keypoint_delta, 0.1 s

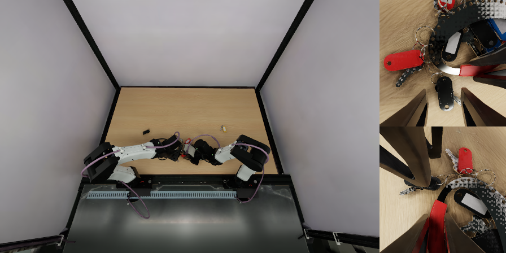R -21 934 322, -75 64 16, 23 2 97, 18. L -82 908 326, 28 94 22, 86 -14 -48, 37. Camera 950, 0 87 50, 100 0 0

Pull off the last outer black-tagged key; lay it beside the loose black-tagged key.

R500500502507502525500501489 L504505492492502507498500500
